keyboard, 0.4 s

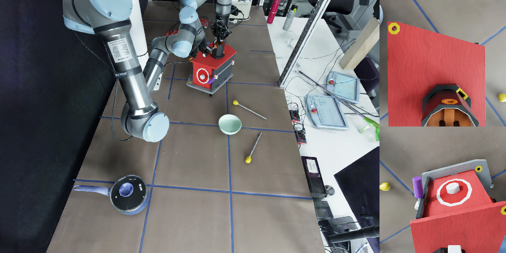R 94 699 984, 32 87 38, -76 -1 65, 15. L 178 691 1081, 1 100 -1, 75 -1 -66, 12. Camera 1024, 1 82 57, 100 -1 0

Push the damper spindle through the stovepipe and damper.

R> d3 w5 x15 L> x12
